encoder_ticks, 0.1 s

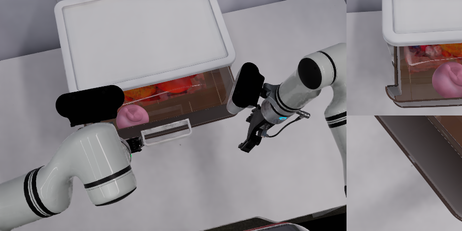R joints 40 118 -73 -73 24 101 -46, 361 -167 147, 6 20 -98, 85 -52 -6, 63. L joints -63 -92 117 114 -50 -110 -80, 349 120 289, 38 1 -93, 1 -100 -1, 62. Camera 95 69 1068, 35 -8 -93, -23 -97 0
2504,3390,1219,1216,2326,3199,1526,63,1334,996,3383,3342,1482,791,1141,62

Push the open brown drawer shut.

2504,3390,1219,1216,2326,3199,1526,63,1366,987,3436,3330,1560,850,1151,63
